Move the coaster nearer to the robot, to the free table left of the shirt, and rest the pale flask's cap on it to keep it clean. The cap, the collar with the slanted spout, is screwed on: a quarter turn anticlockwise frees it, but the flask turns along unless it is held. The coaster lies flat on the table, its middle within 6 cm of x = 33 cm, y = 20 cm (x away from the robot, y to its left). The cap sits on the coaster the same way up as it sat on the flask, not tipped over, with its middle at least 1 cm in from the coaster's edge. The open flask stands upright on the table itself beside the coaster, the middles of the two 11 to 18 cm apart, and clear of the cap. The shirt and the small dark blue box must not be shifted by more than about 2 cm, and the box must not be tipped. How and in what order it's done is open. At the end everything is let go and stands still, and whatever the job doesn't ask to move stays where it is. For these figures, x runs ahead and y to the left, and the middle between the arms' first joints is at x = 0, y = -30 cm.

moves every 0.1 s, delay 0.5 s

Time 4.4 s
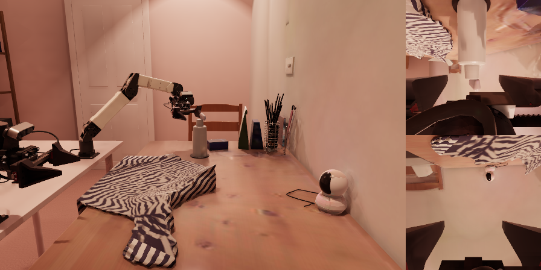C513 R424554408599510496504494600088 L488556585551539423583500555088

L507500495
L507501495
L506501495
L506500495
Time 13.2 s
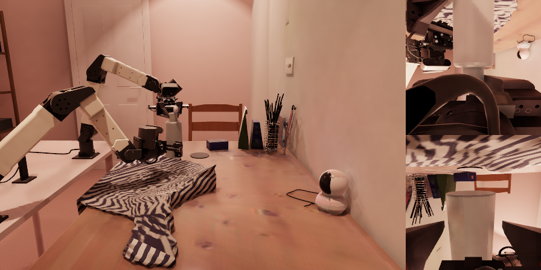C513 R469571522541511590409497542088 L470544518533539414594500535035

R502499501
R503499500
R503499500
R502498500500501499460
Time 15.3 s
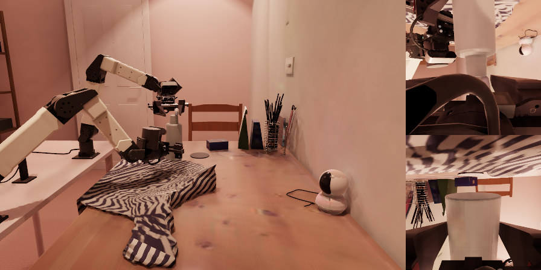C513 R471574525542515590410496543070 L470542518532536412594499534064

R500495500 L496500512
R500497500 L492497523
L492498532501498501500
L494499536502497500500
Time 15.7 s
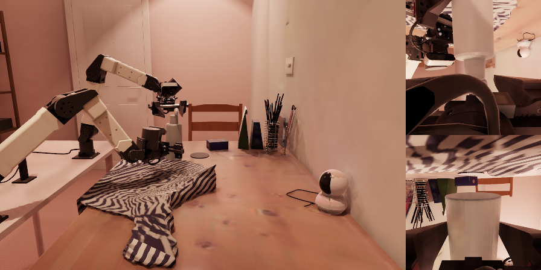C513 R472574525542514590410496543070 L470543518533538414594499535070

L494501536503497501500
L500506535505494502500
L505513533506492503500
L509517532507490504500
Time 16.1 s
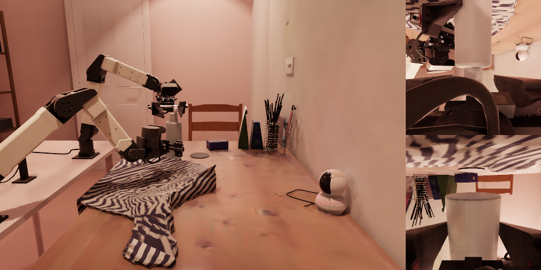C513 R472572525542512590410497543070 L469544524533540415593501537070

L511517534508489504500
L512517534508489504500
L511516532508489505500
L512517532507489505500
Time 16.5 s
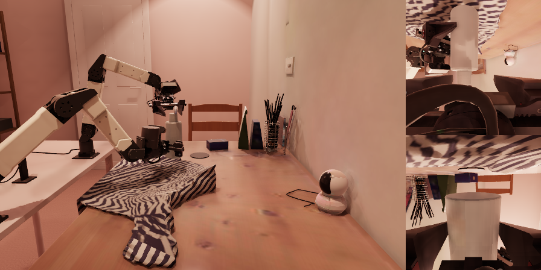C513 R472572525542512590410498543070 L468545538539545420590500543070

L513517533507488506500
L512517532507489506500
L513517530507488506500
L515519530507487507500
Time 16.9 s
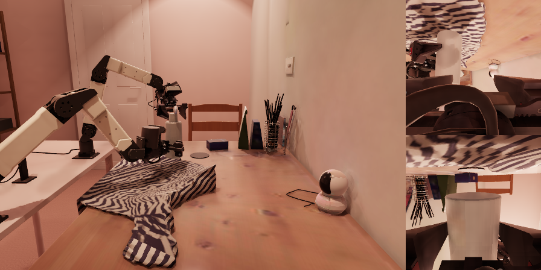C513 R472572525542512590410498543070 L472552550546555430584499555070

L514517526505488506500
L516519524505488506500
L520522522506486507500
L517518517505488506500
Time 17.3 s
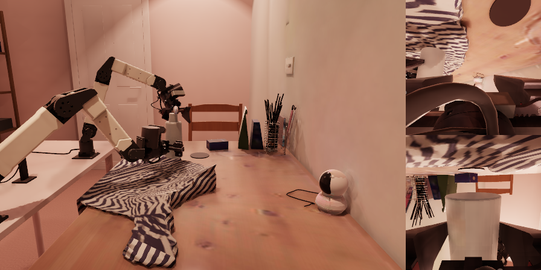C513 R472572525542512590410498543070 L477558561551565443575499566070

L519520510504488506500
L524522507504487506500
L521520505504488506500
L521520500503488506500
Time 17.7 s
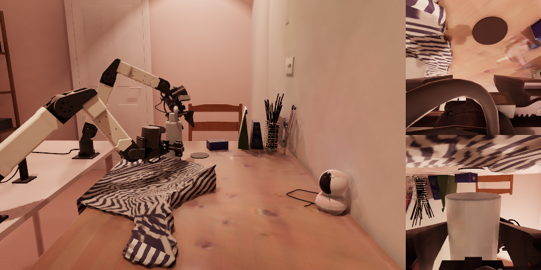C513 R472572525542512590410498543070 L482566570552573456565500576070

L525521497503487506500
L525524494503487506500
L524525493503487506500
L525524494502487505500
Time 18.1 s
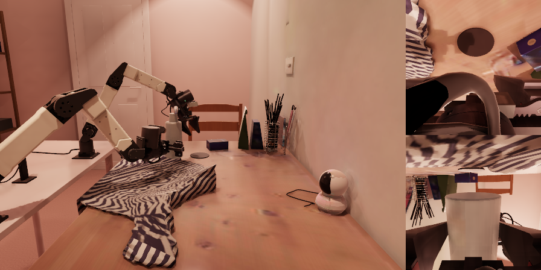C513 R472572525542512590410498543070 L490574574551580469553499585070

L523524494502488505500
L513516497501492504500
L507515499500494503500
L506516501500496502500
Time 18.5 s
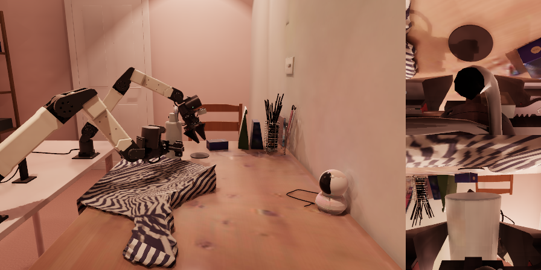C513 R472572525542512590410498543070 L498582571548585480540499592070

L506519500500497501500
L506516499501497501500
L505511499
L503509500
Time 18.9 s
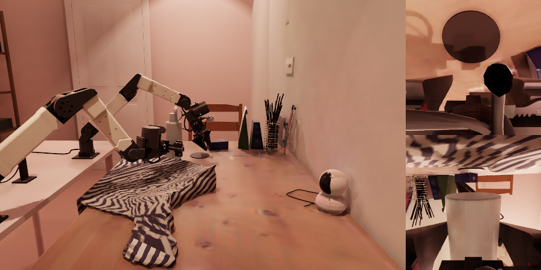C513 R472572525542512590410498543070 L505589569545588487530498595070

L502509501
L502510501
L502510501
L502509501
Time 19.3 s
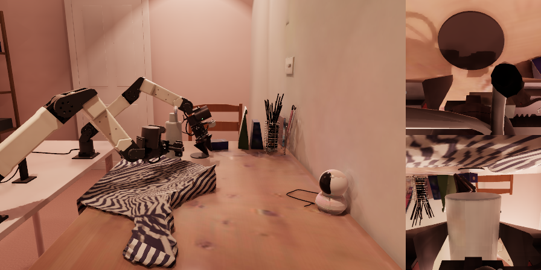C513 R472572525542512590410498543070 L506595569543590489526499597070

L501507501
L500507501
L499507501
L498507501
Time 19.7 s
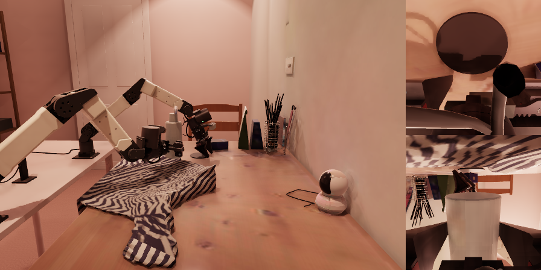C513 R472572525542512590410498543070 L507598568543589490526498597070

L498507501
L498507502
L498507501
L498506501
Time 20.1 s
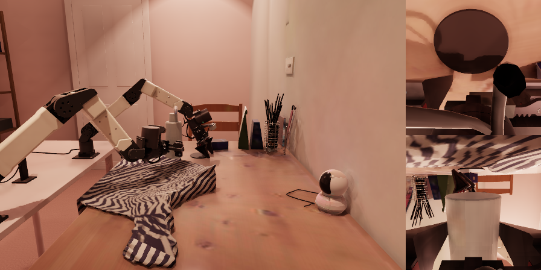C513 R472572525542512590410498543070 L508598568545589490526498597070

L491505503
L484505506
L478504511500502502500
L475504515500504504500
L474504517501507505500
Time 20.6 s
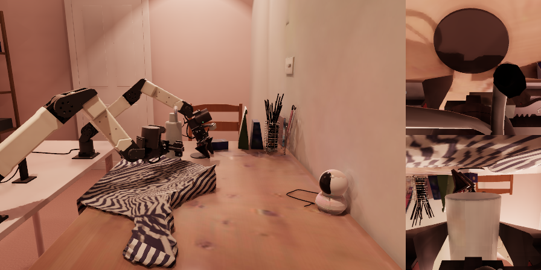C513 R472572525542512590410498543070 L508598568545589489526499597070

L473504520501509505500
L471504523502509505500
L471504524502509506500
L471504523502509506500
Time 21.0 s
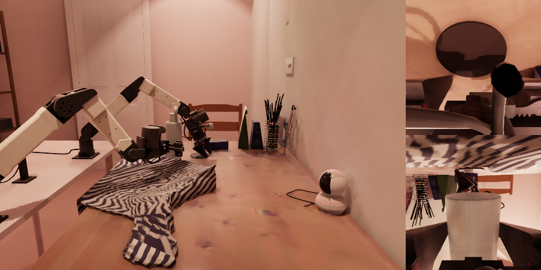C513 R472572525542512590410498543070 L505598569547587488528499596070

L471504522502509506500
L470505523502507506500
L469504522503506506500
L468504521503504506500
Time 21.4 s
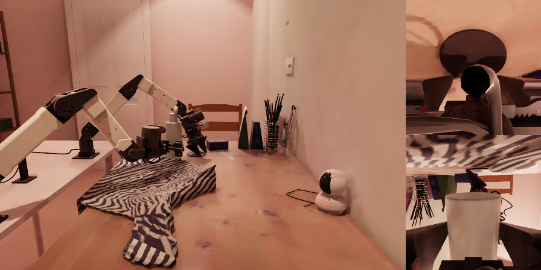C513 R472572525542512590410498543070 L497598575544588483539499592070

L468504521503503506500
L468504520503501506500
L467504520503500506500
L467504519503498506500
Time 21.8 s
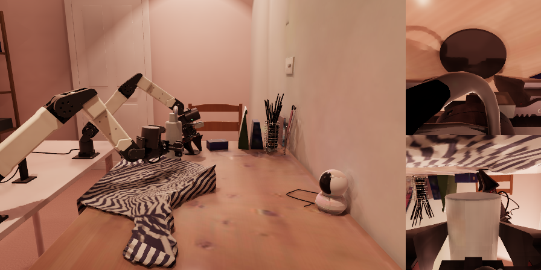C513 R472572525542512590410498543070 L490598582540589479549499587071

L467504519503497506500
R492495505500497500490 L467504518503495506500
R484490509500495500490 L466504518503494506500
R476485514500492500490 L467504518503493505500
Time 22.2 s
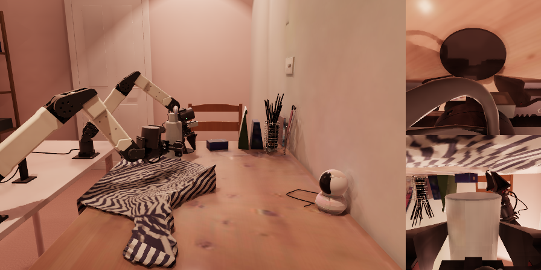C513 R472572525542512590410498543070 L483598587538590478552499585071

R472483517500490500490 L467503517503493505500
R481490512500493500490 L476503513503495505500
R484493509500495500490 L478503512503495506500
R487494507499496500490 L477504512502495506500
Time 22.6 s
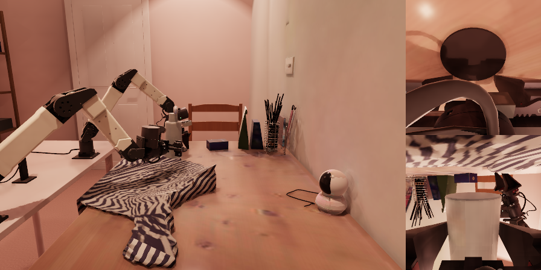C513 R471571525541512590409497542070 L473598593536591480550499586071

R486492508499496500490 L476503512503495506500
R488492507500496500490 L480503510502496505500
R489495507500496500490 L482503509502496505500
R491497505500497501490 L482503508502496505500
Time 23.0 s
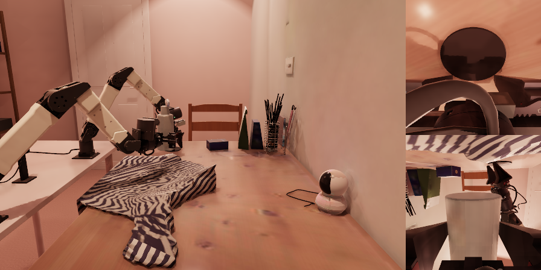C513 R462565531532511594405497532070 L465598597536592483545499589071

R492496504500497500490 L482503508502496505500
R492495505 L483503508502496505500
R492496505500497500490 L483503508502497505500
R492496505 L483503508502497505500
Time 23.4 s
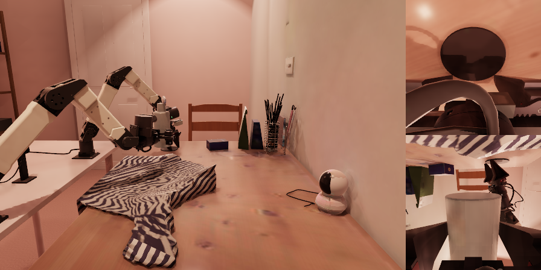C513 R458563533528512595404498528070 L461598599536592485542499591071

R493496504500497500490 L483503507502497505500
R495497503 L486503506502497505500
R498499502 L488503505502498505500
L489503505502498505500
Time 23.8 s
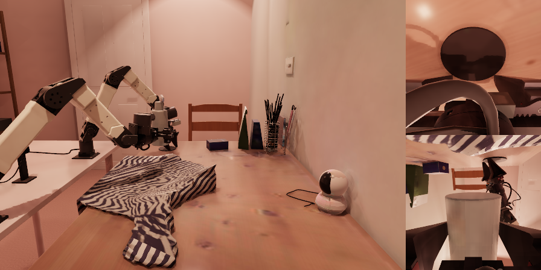C513 R455561535525512596403498525070 L459598601536592486540499592071

L489503505502498505500
L489503505502498505500
R499499501 L489503504502498505500
L489503504502498505500
